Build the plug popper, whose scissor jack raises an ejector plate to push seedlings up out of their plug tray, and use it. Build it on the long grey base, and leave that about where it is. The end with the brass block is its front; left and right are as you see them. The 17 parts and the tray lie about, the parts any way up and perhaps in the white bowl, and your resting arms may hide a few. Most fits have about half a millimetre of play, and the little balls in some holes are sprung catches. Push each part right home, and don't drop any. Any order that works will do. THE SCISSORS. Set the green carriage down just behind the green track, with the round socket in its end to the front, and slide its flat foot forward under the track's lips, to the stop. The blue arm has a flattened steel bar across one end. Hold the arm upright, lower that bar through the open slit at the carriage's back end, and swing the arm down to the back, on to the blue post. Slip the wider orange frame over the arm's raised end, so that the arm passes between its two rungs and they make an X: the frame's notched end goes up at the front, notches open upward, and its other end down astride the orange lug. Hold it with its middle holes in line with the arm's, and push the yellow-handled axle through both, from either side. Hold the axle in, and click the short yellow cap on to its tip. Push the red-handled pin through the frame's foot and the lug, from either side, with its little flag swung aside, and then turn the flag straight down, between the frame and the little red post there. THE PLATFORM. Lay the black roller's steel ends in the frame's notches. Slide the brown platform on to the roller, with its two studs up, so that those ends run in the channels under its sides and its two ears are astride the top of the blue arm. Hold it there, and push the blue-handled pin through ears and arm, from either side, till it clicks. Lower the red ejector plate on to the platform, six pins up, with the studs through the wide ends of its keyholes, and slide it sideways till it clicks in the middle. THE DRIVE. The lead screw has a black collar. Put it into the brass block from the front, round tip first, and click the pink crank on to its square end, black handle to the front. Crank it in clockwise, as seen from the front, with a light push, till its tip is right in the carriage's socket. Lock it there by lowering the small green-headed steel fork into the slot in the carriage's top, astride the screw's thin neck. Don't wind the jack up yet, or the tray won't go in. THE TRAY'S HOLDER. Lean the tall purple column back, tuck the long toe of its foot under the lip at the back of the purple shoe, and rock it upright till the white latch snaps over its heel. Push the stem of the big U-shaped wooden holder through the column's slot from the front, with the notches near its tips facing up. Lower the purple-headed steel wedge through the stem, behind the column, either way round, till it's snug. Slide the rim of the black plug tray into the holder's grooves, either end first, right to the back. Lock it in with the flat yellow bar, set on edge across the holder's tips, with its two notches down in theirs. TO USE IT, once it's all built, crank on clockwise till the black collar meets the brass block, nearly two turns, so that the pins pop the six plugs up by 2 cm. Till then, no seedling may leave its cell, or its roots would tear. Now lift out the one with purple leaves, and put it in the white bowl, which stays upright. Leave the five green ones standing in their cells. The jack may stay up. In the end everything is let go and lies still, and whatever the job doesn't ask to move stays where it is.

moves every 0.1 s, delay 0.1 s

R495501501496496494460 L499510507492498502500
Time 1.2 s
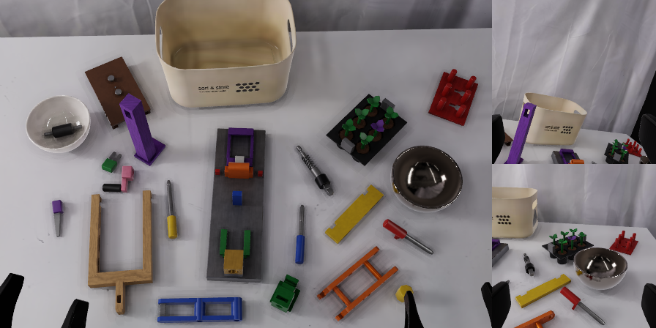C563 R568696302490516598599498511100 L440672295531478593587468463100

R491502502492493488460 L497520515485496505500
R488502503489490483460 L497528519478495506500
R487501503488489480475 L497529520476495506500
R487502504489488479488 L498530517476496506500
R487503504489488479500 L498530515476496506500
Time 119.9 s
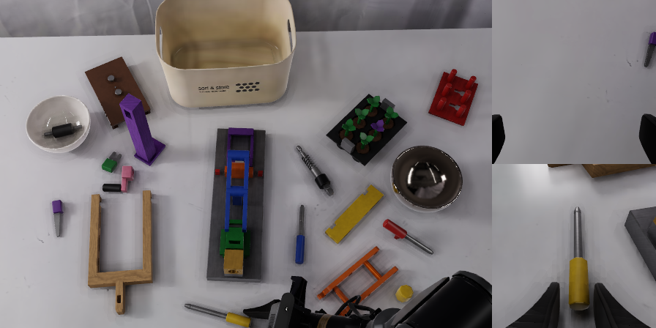C563 R498740300420556523527499596025 L397697302479589541590500544100

R496498503
R496498503
R497497504
R497497504
R497498503
R498498502
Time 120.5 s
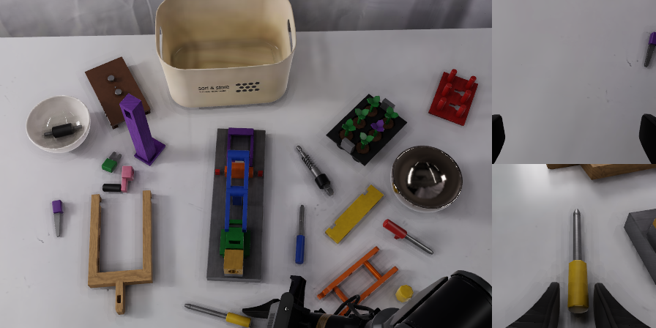C563 R498740301420555523527499596025 L397697302479589541590500544100

R498498502
R498498502
R498498502
R498498502
R498498502
R498498501
R498498501
R498498502
R498499502
R498498502
R498498502
R498498502
R498498502
R498498502
R498499502
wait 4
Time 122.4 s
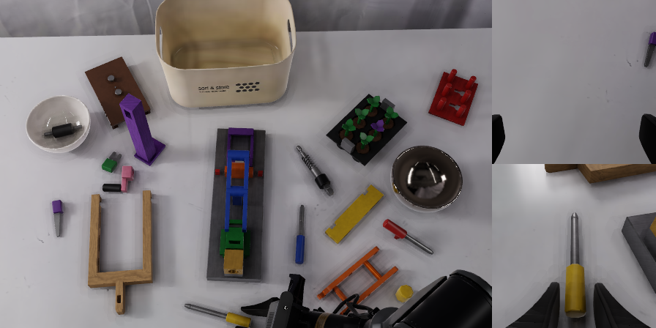C563 R498739301419554524527498596025 L397697302479589541590500544100

R500500500500499500475
R500500500500499500475
R500500499500499500486
R500500499500499500486
R500500499500499500486
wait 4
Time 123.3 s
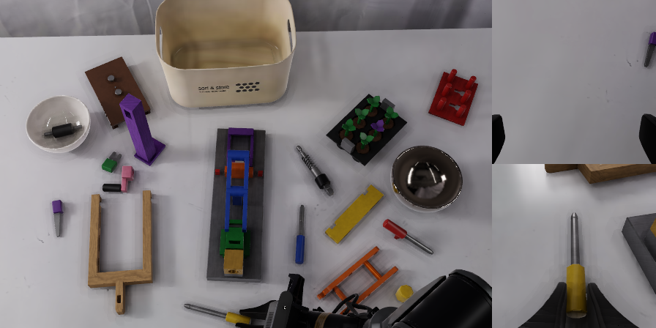C563 R497739301419554523527498596014 L397697302479589541590500544100

hold
hold
hold
R500488500 L509500513503505500468
R500476500 L517500525505509500468
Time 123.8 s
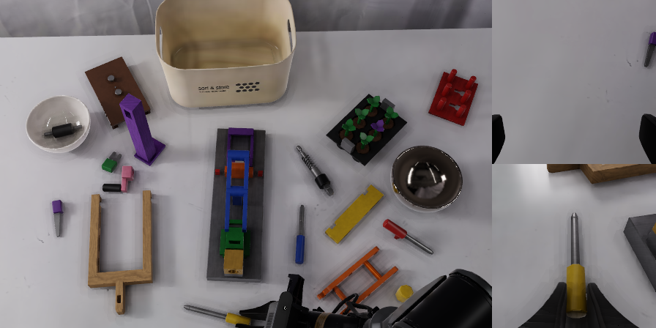C563 R497739301419554523526498597014 L397697303479589542590500544094

R500466501 L523500536507513501480
R501475501 L518500528506510500500
R503477508503502501490 L521499528507510499500
R506477516506503503490 L526498530507511499500
R506472522509504505490 L533499535508514499500
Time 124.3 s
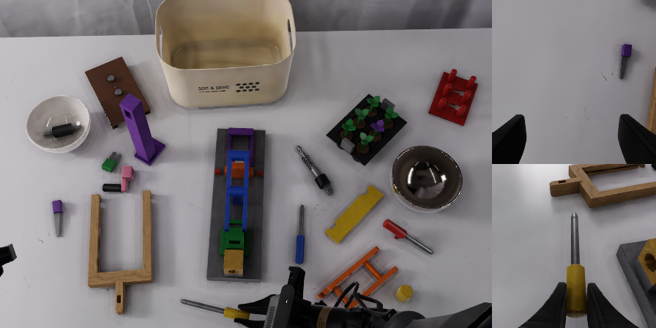C563 R497729302418552524526497597014 L403698313485586549595499531068

R504477518507503504490 L525498527506510499500
R508480522507504503490 L527497526507510499500
R512481527508505503490 L531496527508511499500
R516480533509506503490 L537496531509513499500
R512482526508504502490 L529496525507510499500
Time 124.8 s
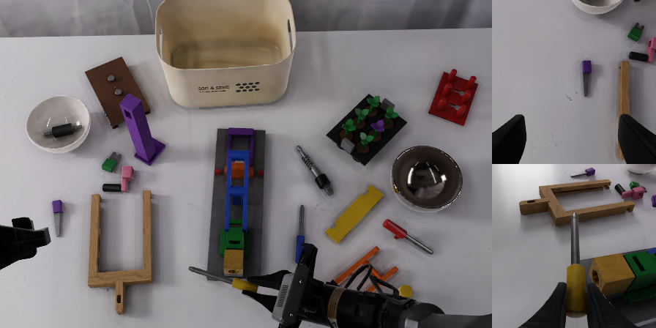C563 R501722312418546533532490594014 L414699324494582557599497516068

R514482525508504502490 L531496523507510499500
R517482526508504501490 L535496522507510498500
R521481531509506501490 L541496524508512498500
R515484524508504501490 L531496519507509498500
R517485523507504501490 L533496518507509498500
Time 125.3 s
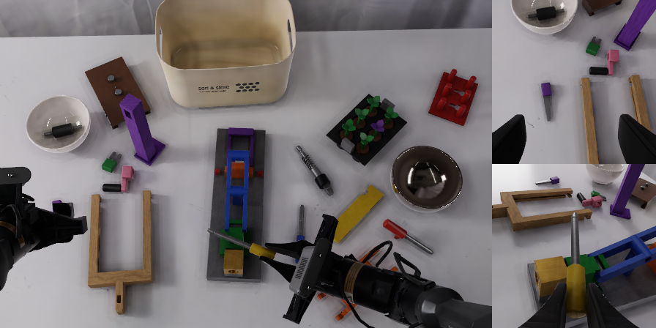C563 R507717323420542543539482590014 L426700332503578563600495501068

R521485524508505501490 L537497517507510498500
R526484528508506500490 L544498518507511498500
R520487521507504500490 L534497514506508498500
R521488520506504500490 L535497512506508497500
R524489521506505499490 L539498511506509497500
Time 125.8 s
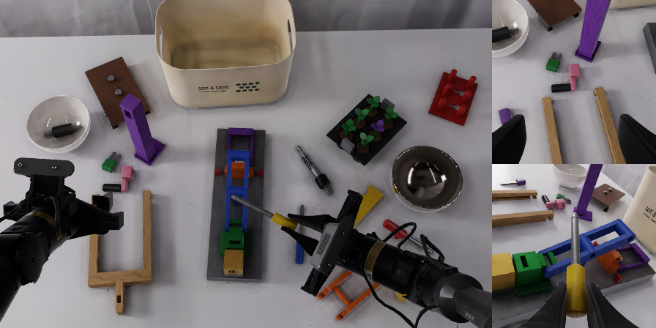C563 R516713333423538552545474585014 L440702338513574566599494487068

R530489524507506499490 L546498512507510497500
R523492519505505499490 L536497510506508498500
R524493517505504499490 L536497507506508498500
R527494517505505498490 L539499505505508497500
R533494520505506498490 L546500504506509497500
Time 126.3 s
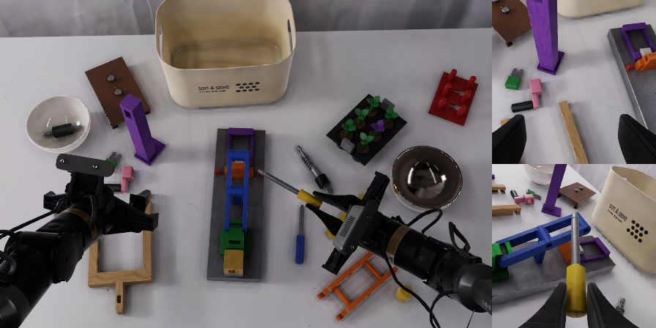C563 R526710342428535560550467580014 L454704341522570568597493475068

R525495515504504499490 L536499504505507497500
R527496514503504499490 L536499502505507497500
R530497514503505498490 L539500500505508497500
R536496516504506497490 L545501499506509497500
R527497512503505498490 L535499499505507497500
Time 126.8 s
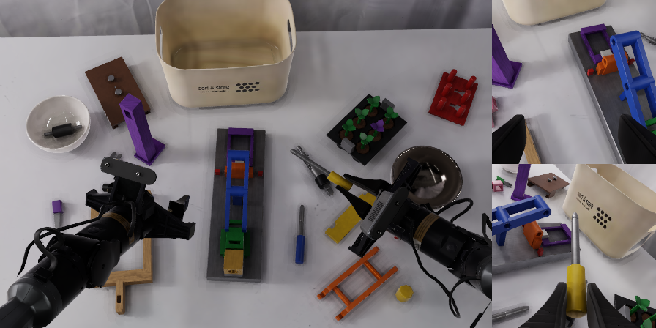C563 R539709349433533567555462574014 L469708341532567568593493464068

R528498510503504498490 L535500497505506497500
R531499510503505498490 L538501495505507497500
R537499511503506497490 L544503492505508497500
R528499508502505498490 L534501494504506498500
R529499507502504498490 L534501493504506498500
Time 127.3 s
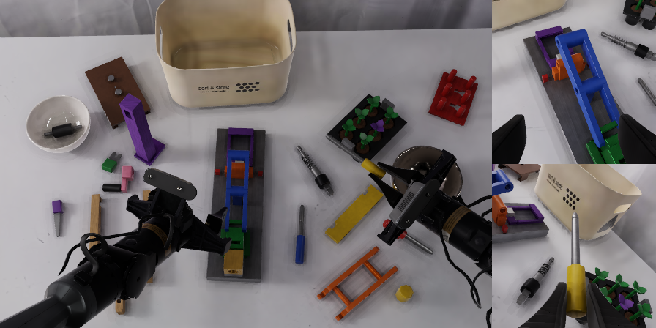C563 R552709354440533573559457568014 L484711339540563566588492454068

R532500506502504498490 L536502490505507497500
R539501506502506497490 L542504487505508497500
R530500505502505498490 L533501490504506497500
R530501503502505498490 L532502487504506498500
R532501502501505498490 L534503485505507497500
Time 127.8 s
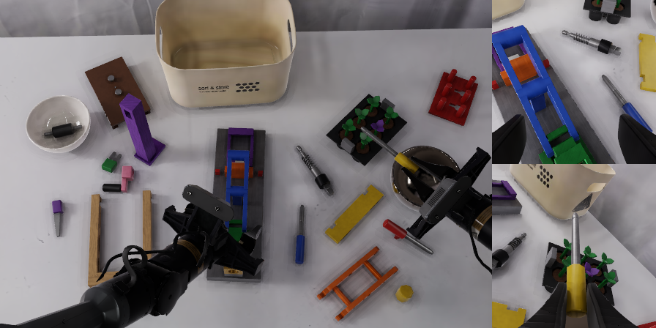C563 R565709356446533577562453563014 L497715335547561564583493445068

R538502501501505497490 L539505481505508497500
R529501501501504498490 L531503486504506497500
R530502499501504498490 L530503483504506498500
R532503498501505498490 L532504481504506497500
R539503497501506498490 L536506476505507497500
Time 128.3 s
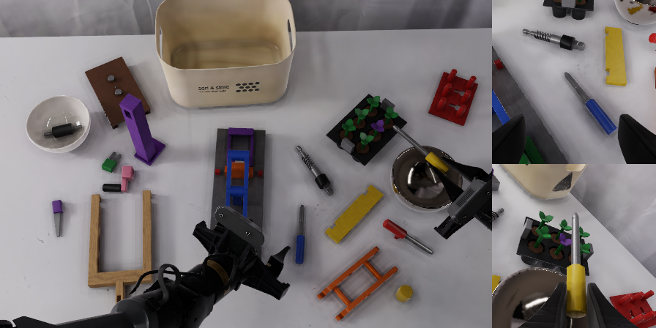C563 R578711357452534581564451559014 L509720328553558562578495437068

R530502498501504498490 L528503482504506497500
R516500499 L526503481504506498500
R504499500 L528504478504506498500
L531505474505507497500
L525503478504506497500
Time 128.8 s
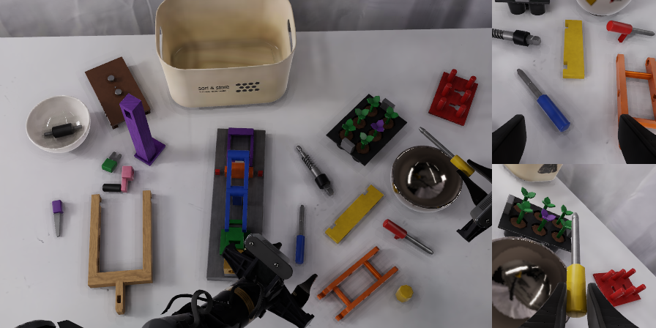C563 R587712356457535583565449556014 L520725319560555558571496430068

R500498501 L521502481504505498500
L518500483504504498500
L517500484504504498500
L515499486503503498500
L513498489503502498500
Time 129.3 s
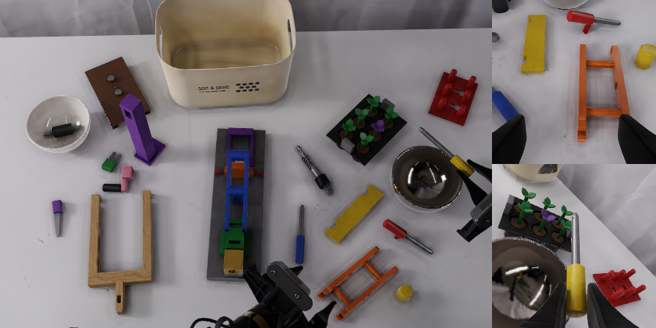C563 R587712356456535583565449556014 L527729311564553555566499425068

L511497491503502498500
L510497493502502498500
L509497494502502498500
L509497493502502498500
L510496493502502497500
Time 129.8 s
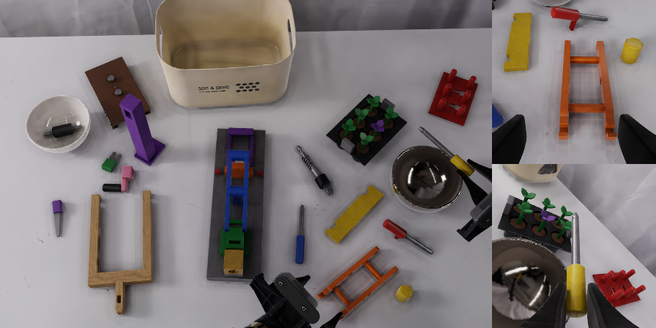C563 R587712357456535583565448556014 L529730308565553555564500423068

L509495494502501498500
L507495497
L506494498
L505494500
L504493500
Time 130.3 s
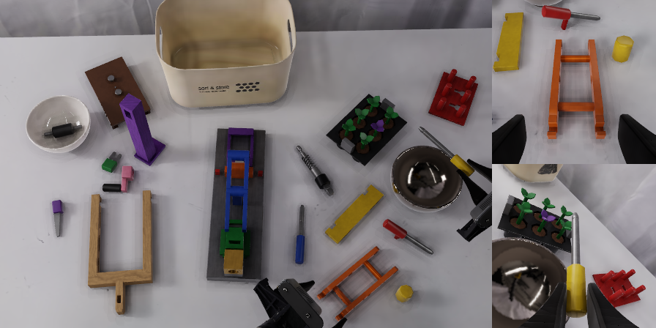C563 R587712357456535583565448556014 L531731306566552554563500423068

L504493500
L504494500
L504494500
L504494500
L504494500
L504494500
L504495500
L503496500
L501497500
L501498500
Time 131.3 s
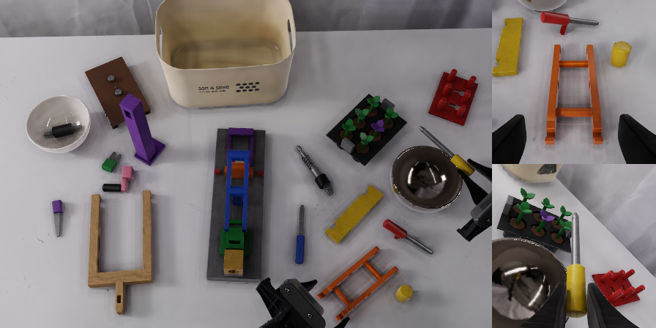C563 R587712357457535583565448556014 L532730306567551555563500423068

L501498500
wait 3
L507506505501500499500
L513513509
L515517511501500498500
L512516510
L509513510
L508510510
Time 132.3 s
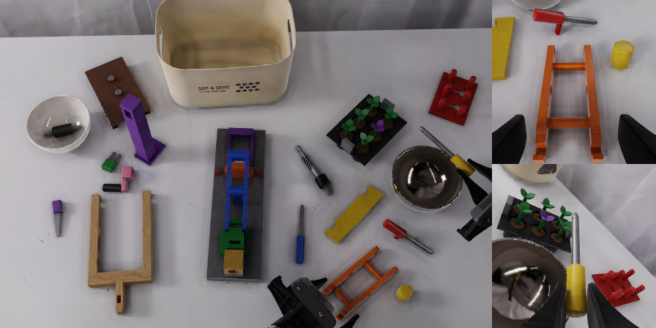C563 R587712357457535583565448556014 L536735308568549555563501422068

L507508508
L505507507
L504507507500500499500
L504507507
L504507507
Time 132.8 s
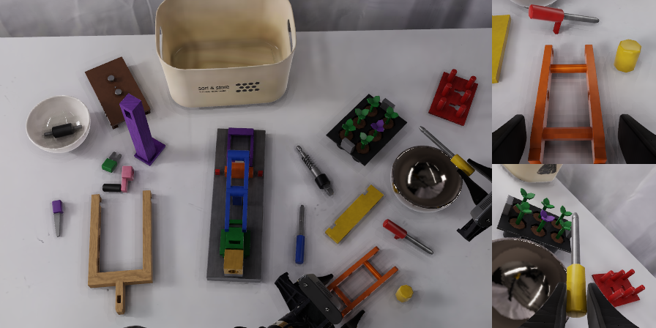C563 R587712357457535583565448556014 L539738311568548555563501422068

L503505506
L501503504
L500502503
L499501503
L499501503
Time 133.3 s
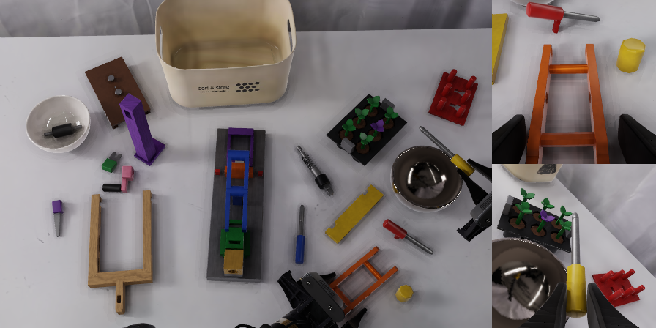C563 R587712357457535583565448556014 L540739312568548555563501422068

L499501503
L499501503
L499501503
L499501502
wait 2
L499501500500500500460
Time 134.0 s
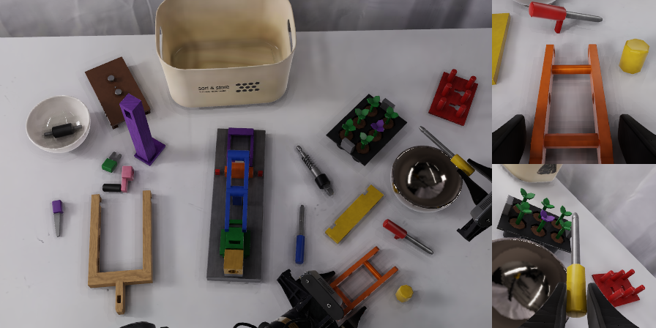C563 R587712357457535583565448556014 L540739312568548555563500422068

L500501500500500500460
L499501500500500500460
L499500500500500500460
L499500500500500500460
L499501500500500500460
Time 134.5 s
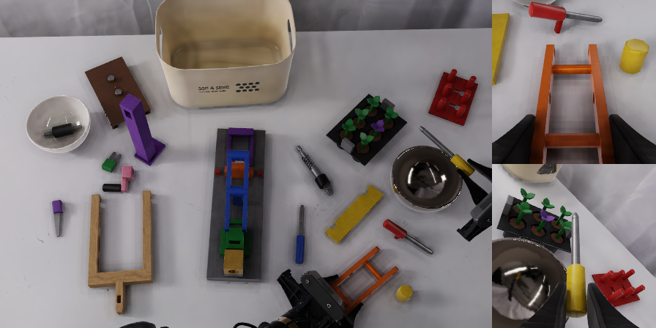C563 R587712357457535583565448556014 L540739312568548555563500422052

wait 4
L501486500
L502471500498500500490
L502465500
L511461504491503499490
L520463507485505499490
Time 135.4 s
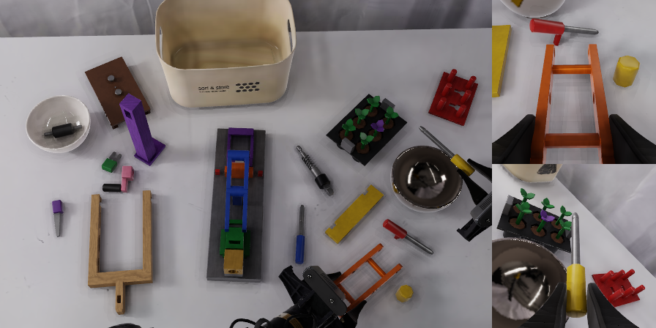C563 R587712357457535583565448556014 L541733312569549554562498422052

L514464517482503503490
L504465523482501508490
L497472521486499509490
L490479519490497509490
L489487513495496507490
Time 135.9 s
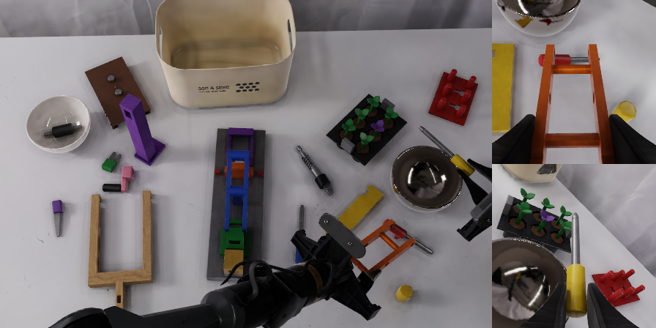C563 R587712357457535583565448556014 L544721321566563541563484424052

L483487519496493509490
L481484523497492510490
R486500502500497500490 L476481529497489510490
R472500504500493500490 L471481532498487510490
R464501505500490500490 L471483530499487510490
